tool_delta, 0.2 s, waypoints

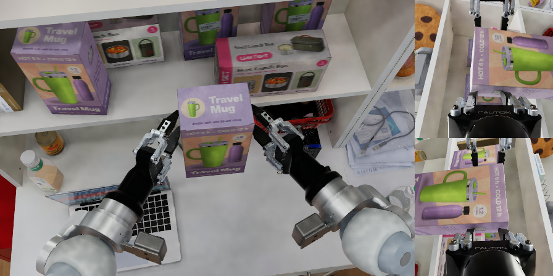R 82 657 364, -57 15 81, -1 -98 18, 47. L -55 652 348, 42 14 90, 3 99 -17, 46. Camera 1172, 0 90 44, 100 0 0

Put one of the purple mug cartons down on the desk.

R465471464500491500499 L562530531499514502499
